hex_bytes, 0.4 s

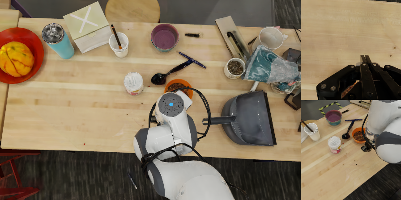R 62 1049 149, 2 100 0, -100 2 0, 4. Camera 1130, 0 98 22, 100 0 0

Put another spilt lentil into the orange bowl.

44F5EF8488178077F9FFF
